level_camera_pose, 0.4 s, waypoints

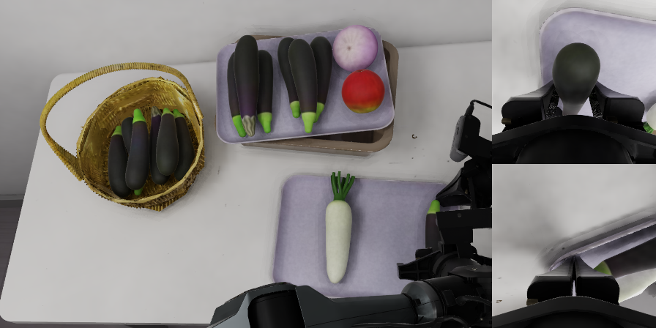R 198 845 316, -61 79 -3, -34 -30 -89, 0. L 169 830 212, 0 90 44, -100 1 -2, 34. Camera 863, -15 89 43, 99 17 0
R550711329439579497466470411000 L542707303500590544400501498034

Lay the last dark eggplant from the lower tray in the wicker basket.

L525689303495589546400497494017
